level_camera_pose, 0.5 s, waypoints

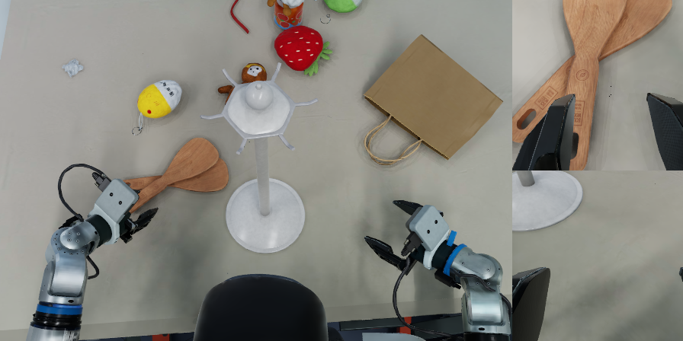R 208 799 252, -67 42 61, 66 -4 75, 82. L -215 813 297, 47 62 64, 75 11 -66, 44. Camera 869, -2 91 40, 100 2 0
R552700313433542561566496575082 L446703324547562564575511434044

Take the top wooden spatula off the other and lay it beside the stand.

L447705335543583537565500424043
